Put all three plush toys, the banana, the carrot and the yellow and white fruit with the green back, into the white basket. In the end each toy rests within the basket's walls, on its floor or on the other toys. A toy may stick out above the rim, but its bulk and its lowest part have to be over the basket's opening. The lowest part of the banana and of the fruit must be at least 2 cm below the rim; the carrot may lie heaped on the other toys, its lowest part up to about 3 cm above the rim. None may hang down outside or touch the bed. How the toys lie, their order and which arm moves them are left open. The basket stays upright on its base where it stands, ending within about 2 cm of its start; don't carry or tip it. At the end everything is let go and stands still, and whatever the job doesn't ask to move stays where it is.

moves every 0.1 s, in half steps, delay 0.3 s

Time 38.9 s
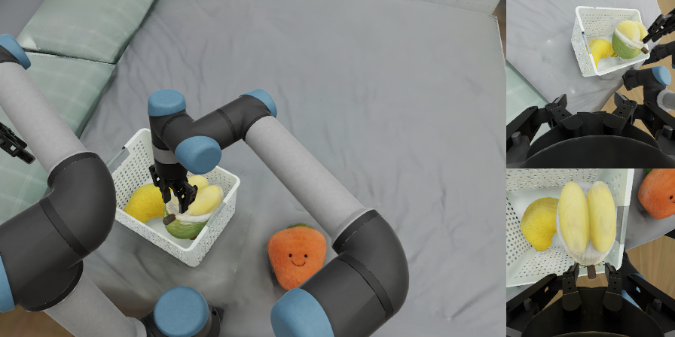C559 R456726365493595469578485439047 L363711388544589487560460431085

R543458511492516498500
R512484502
R500492500
R500494500
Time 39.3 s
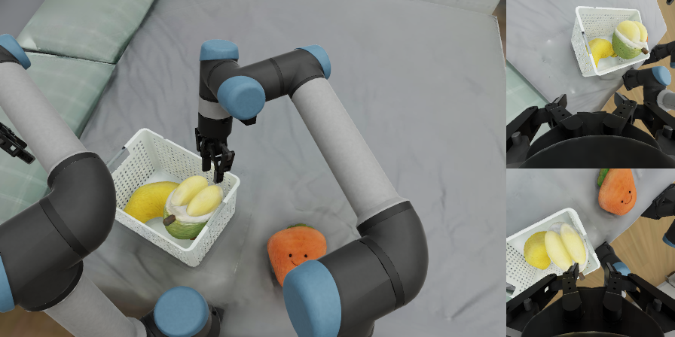C559 R477709374490590458557470423047 L363711388544589487560460431085

R500494500
R500496500
hold
hold
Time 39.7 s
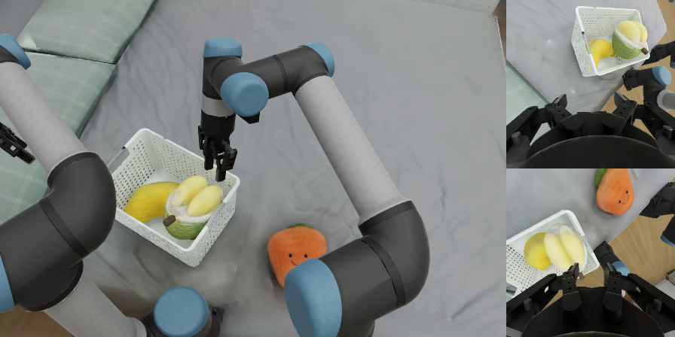C559 R478708375489590457556470423047 L363711388544589487560460431085

R511508506499506497500
R547534523489520494500
R598572541478540491500
R649606553466558487500
R687632546456574486500
R711642529448584486500
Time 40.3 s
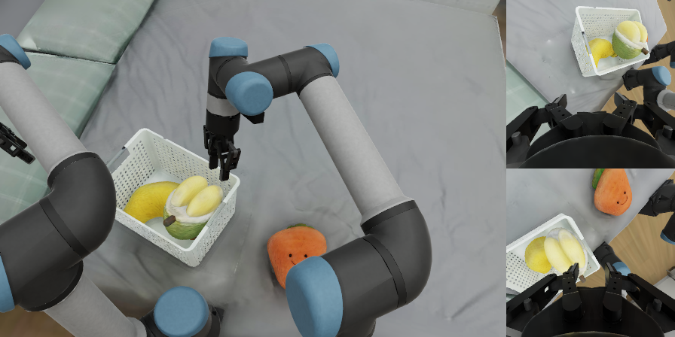C559 R483711377488589455549466420047 L363711388544589487560460431085

R718646502443590488500
R710638474440590490500
R688624450442588492500
R655604436445580495500
